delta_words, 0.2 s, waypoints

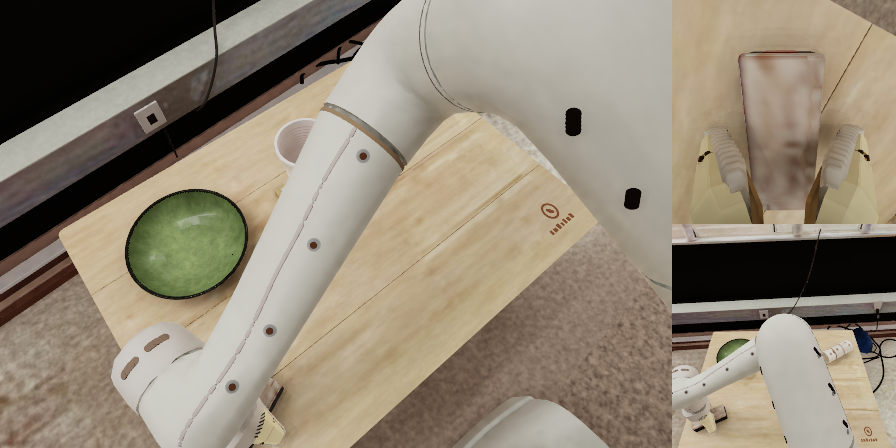R -139 679 36, 0 100 0, -88 0 47, 91. Camera 705, -1 89 46, 100 1 0

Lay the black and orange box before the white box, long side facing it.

R right 1 down 8 away 1 tipaway 0 close 40
